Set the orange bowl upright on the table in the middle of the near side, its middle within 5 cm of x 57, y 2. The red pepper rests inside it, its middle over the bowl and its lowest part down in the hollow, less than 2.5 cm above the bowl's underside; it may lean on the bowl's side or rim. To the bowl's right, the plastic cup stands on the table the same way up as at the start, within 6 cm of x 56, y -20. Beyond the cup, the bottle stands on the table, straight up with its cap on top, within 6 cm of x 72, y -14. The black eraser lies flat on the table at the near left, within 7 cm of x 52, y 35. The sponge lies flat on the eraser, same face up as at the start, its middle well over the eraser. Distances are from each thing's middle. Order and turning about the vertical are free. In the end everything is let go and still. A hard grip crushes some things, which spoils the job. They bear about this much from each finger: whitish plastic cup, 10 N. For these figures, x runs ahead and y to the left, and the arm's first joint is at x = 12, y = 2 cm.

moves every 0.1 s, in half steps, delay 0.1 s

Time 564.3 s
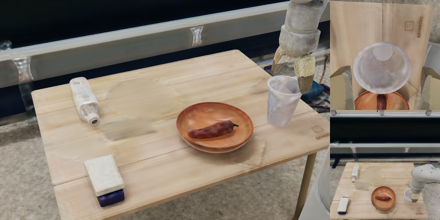C536 R586636465501600499541499409106e615497410

R379466512508464493489
R363482513509460491500
R354492510507458491500
R354496508508458493500
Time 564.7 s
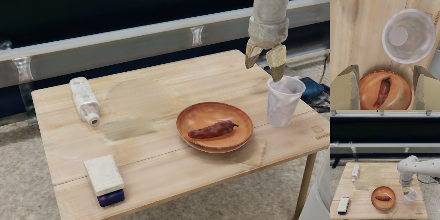C536 R565631468506600505561500421091e604496413

R356502508508458493500
R358504505508458493500
R356508506510458493500
R356510504510458493500
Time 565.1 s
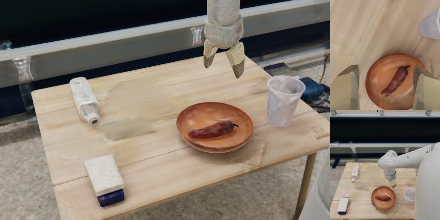C536 R541631470508599512579501438091e589498419

R356512502510458495500
R358512503510458495500
R362512505510458495500
R360514503510460497500
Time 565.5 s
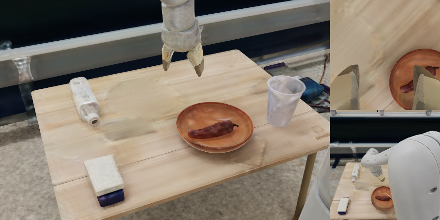C536 R510632473507597523595501468091e568503423

R362516503512460497500
R362518503512460497500
R362520501510460499500e414542508
R364522501510460499500e418546507
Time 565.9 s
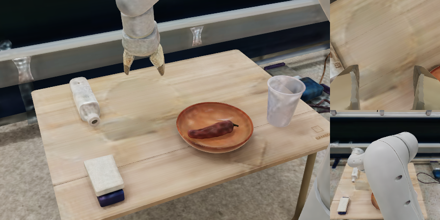C536 R483635475500595533600501496091e550510425

R368526501510462499500
R366528501510462501500
R374532500510464503500
R384536500510466503500
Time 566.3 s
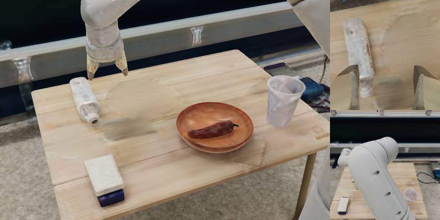C536 R459638477491592538598501521091e536518426

R420534499506478502500
R454532495502488500500
R480518499502494500500
R490506499
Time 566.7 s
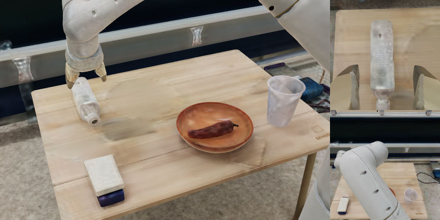C536 R443645478483590540593501538091e526526425

R494498498
R494498498
R496498498
R496498498
R496498498
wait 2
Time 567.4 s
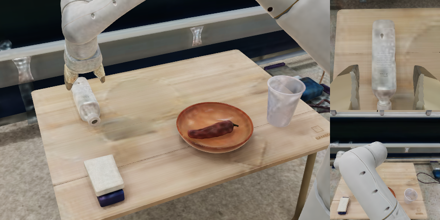C536 R442645477483590540592501538091e525526425

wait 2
R500514500
R500528500
R504556500
R504574498
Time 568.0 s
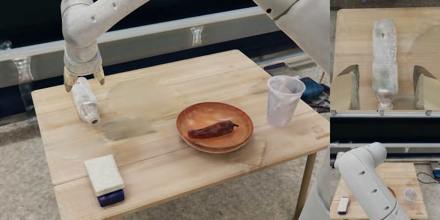C536 R441648478482590540592502538091e524528425

R506566498
R506548498
R502528500500498498460
R502518500500498498460
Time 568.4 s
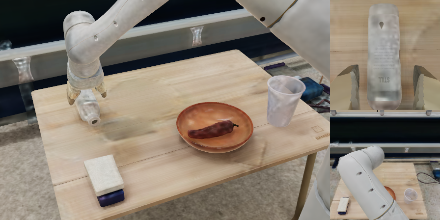C536 R442659477482590540592501538084e520533426

R500510500500500500460
R500504500500500500460
R502504500500500500460
R502504500498500500460
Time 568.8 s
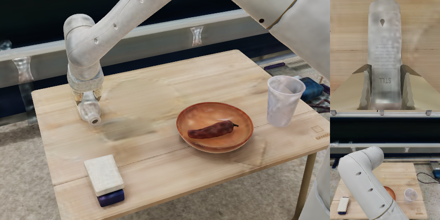C536 R441660477482590540592501539050e520534427

R502504500498500498460
R504502500
R504502500
R504502500
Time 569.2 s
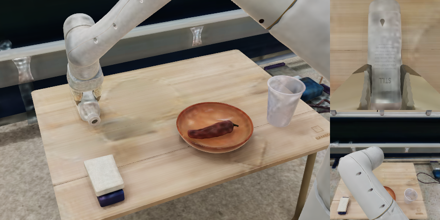C536 R441660477482590540592501539050e520534427

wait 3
R502494500
R502488500
R498470500
R494454500
R492452501
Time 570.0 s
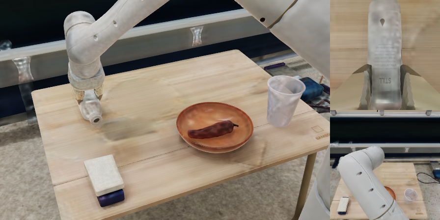C536 R443658477484591539592500539050e521533427

R492460501
R492476501
R492486503
R494490500
